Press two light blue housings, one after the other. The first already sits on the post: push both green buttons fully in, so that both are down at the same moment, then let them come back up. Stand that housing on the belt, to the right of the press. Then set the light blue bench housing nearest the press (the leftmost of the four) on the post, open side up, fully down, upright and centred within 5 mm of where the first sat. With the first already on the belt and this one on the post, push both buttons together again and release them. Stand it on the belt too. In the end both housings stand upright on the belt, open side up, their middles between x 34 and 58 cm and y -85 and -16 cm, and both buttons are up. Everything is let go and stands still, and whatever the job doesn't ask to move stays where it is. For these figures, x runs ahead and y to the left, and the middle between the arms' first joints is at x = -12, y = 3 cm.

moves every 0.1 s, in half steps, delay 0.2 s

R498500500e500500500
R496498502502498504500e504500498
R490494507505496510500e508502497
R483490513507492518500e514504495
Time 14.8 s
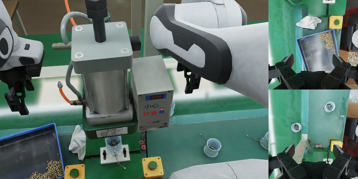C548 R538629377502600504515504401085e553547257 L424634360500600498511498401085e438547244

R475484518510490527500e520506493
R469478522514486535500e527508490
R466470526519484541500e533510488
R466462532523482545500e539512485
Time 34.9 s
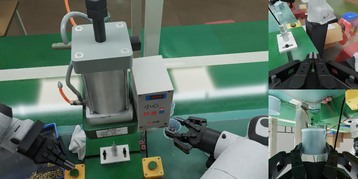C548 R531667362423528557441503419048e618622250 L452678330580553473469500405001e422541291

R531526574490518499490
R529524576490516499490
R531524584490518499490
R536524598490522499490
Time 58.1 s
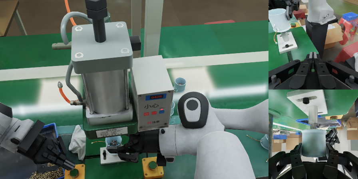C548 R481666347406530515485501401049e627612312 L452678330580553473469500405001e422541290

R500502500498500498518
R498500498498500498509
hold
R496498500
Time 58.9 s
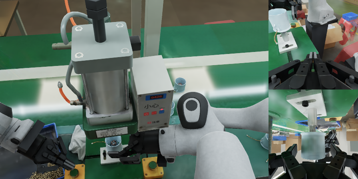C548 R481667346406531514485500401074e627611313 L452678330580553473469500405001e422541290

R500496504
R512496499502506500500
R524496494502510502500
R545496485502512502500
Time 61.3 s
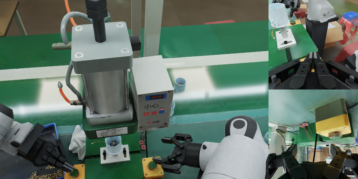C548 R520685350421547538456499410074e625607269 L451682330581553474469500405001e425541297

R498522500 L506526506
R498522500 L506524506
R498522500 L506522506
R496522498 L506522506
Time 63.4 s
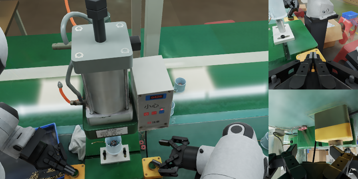C548 R518689350419545538457500410074e627612272 L450687330581552473468499405001e430545309

R458400471503488508500 L508440503
R439410460501484512500 L504442502504494500519
R425422455501480516500 L502446500504494500514
R413432451501476518500 L498450500502494498512
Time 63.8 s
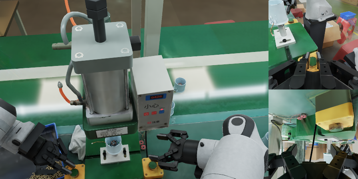C548 R515679350416542536462502408074e627610273 L450682331580553470466499406017e427542301

R427444463501480516500 L498460500502494498500
R420444471501480516500 L494460500502494498530
R414444477501482516500 L490458499500494498530
R419448481501486516500e512528567 L490460499500496498528
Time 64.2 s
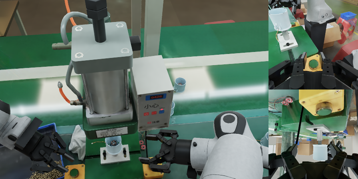C548 R506673345411536528471502404074e628611277 L449677332580553471466500406031e423541292

R417452491499490512500 L486454501500496498540
R424458499499494508500 L484454503500496498537
R442464502496496506500 L486460503500496498528
R448470501496496504500 L492468503500494498520
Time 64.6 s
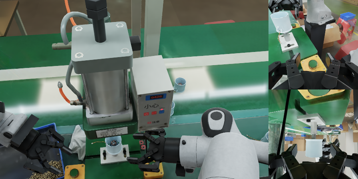C548 R496670344408531522477502403074e630615288 L447673332580553471466499406061e421540287

R456472503 L496476500500496498512
R462476508 L500482498
R472478508 L500484496
R478480505494498500500 L500486496
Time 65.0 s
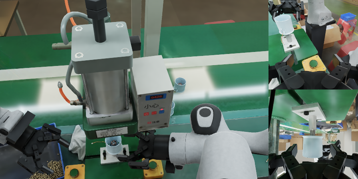C548 R488668345407530521479503402074e630615299 L446671333580553472467500406085e420540283

R480480505494496498500 L500486496
R480482505494494498500 L500486498
R482482503494496498500 L502490498
R482486501494494498500 L502494498
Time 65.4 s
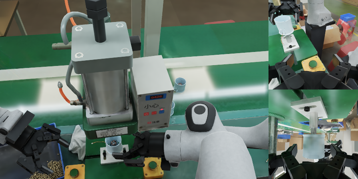C548 R485668346406529519481503402074e629615305 L445670333580553472467499405085e419540282

R482486499494494498500 L504498498
R486484499494494498500 L504502496
R490484499494496498500 L502504496
R494482496 L500504498
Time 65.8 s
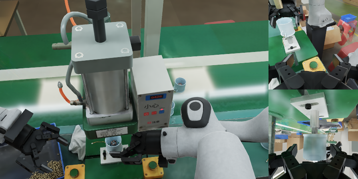C548 R483668347406530516484503401074e628614311 L446668333581553473468500405085e418540279

R498482496 L498504500
R500482494 L498504500
R500482494 L498504500
R501486492 L498504500
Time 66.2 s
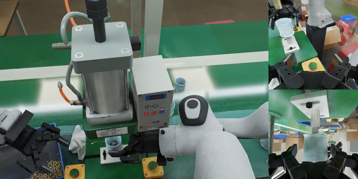C548 R482667348406530515485503401074e627614314 L446668332581552473468500405085e418541279

R501492490 L498504500
R501498488 L498504500
R501500490 L498504500
R502500494 L498504500
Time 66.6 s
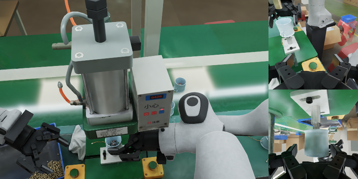C548 R481666348406531515485501401074e627612314 L446668332581552473468500405085e418541279

L498504500
L498504502
L498504502
L498504502
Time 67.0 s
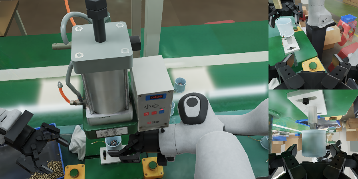C548 R481666347406531514486500401074e627611314 L446668332581552473468500405085e418541279

L498504502
R502498502500502502460
R502498502500502502460
R500498500500502502460
R498498498500500502460
R498498498500500502460
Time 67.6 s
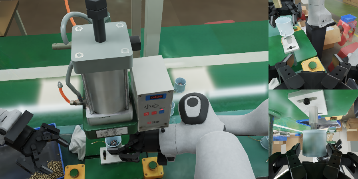C548 R482666347406531514485500401055e627611313 L446669332581553473468499405085e418540280

R498498498502500502460
R498498500502500502460
R498500500502500502460
hold
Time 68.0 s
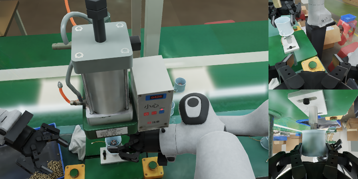C548 R482666347406531514485500401049e627611313 L445669332580553473468500405085e418540280

hold
hold
hold
R500488502
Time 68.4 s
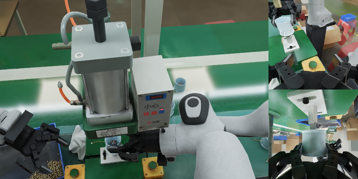C548 R482665347406531515485500401049e627611313 L445669332580553473468500405085e418540280

R500474500
R500462500500500504490
R500450498501500508490
R502452498501500510490
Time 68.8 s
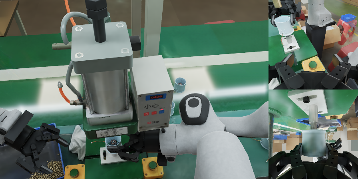C548 R482665347406530515485501401049e627612312 L445669332580553473468500405085e418540280

R502458498499500510490
R502468498498500506490
R500476498
R505484488498496502490
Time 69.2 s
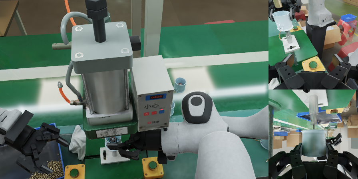C548 R482660347405526516484501401049e628614309 L445669332580553473468500405085e418540280

R513488477498492502490e506520472
R531490476498496502490e510530437
R547490483498500504490
R570490498498512504490
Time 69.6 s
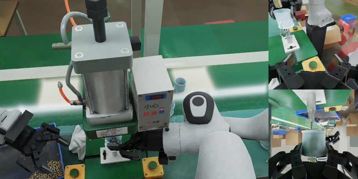C548 R483659345404525514486501401049e629616305 L445669332581553473468500405085e418540280

R587492506498520502490e500524344
R577496509496520502490e493510366
R581502509498522500490
R581506507496522498490
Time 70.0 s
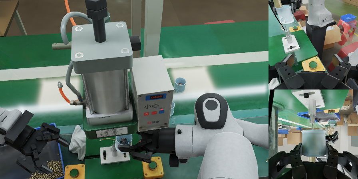C548 R492658345404524518482502402049e630622289 L446669332580553473468500405085e418540280

R589508506496524498490
R566504504496518498490
R569506508496520498490e468480408
R571510513494522498490
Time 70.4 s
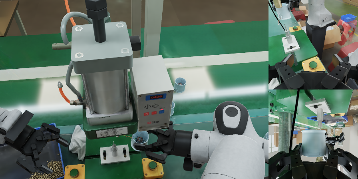C548 R505660347407524529470502404049e626623270 L446669332580553473468500405085e418540280

R581516517494526498490
R569518516492520497490
R574524527492524495490e477466455
R573528541490526495490
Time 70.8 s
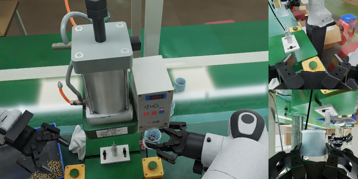C548 R513660349411523538461503408049e622623257 L446669332580553473468500405085e418540280

R578534553490528495490
R563532544490524495490
R558534554490526495490
R552534565490528495490
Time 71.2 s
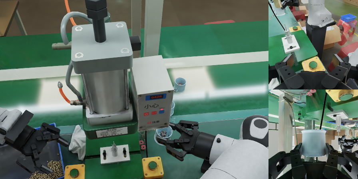C548 R524663354417525550449502414049e617623249 L446669332580553473468500405085e418540280

R555538579490532495490
R544534561490524495490
R542536563488524495490
R543538571488524497490
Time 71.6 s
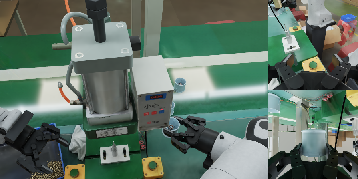C548 R531666364426526561437503422049e617622249 L446669332580553473468500405085e418540280

R547540583486528497490
R538536564486520497490
R538534568486520497490
R541534574488522497490
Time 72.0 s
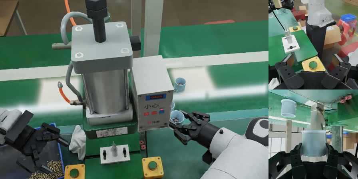C548 R536669372433527569429503430049e618621251 L446669332580553473468500405085e418540280

R548536585488526499490
R538532564488520499490
R538530568488520499490e526452562
R541528574490522499490
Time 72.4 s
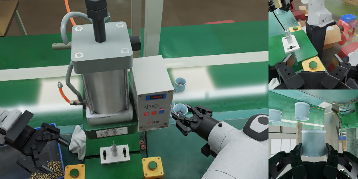C548 R541672384443529577420503440049e621620257 L446669332580553473468500405085e418540280

R548530585490524499490
R536522568492516497490
R537520572494516496490e523438579
R541518580494518498490e521434585
